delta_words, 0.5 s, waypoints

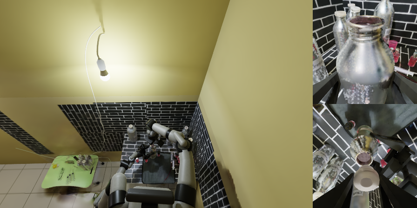R -30 987 524, 0 100 -1, -63 -1 -78, 33. L -33 1111 520, 91 15 38, 39 -2 -92, 65. Camera 1279, 1 72 70, 100 -1 0

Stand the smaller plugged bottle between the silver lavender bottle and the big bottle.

R right 4 down 7 near 1 tipaway 0 close 6 L left 1 up 3 away 1 tipaway 0 close 15
